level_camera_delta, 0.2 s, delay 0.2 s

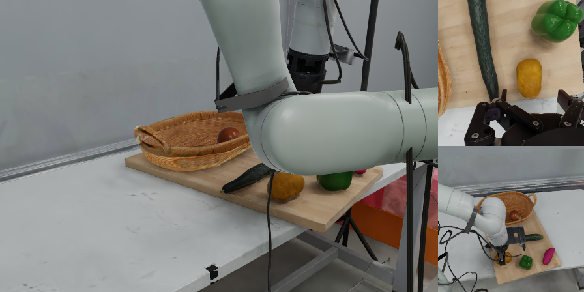R 143 276 788, -7 98 16, 65 17 -74, 82. Camera 406, 0 32 95, 100 0 0

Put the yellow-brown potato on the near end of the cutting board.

done
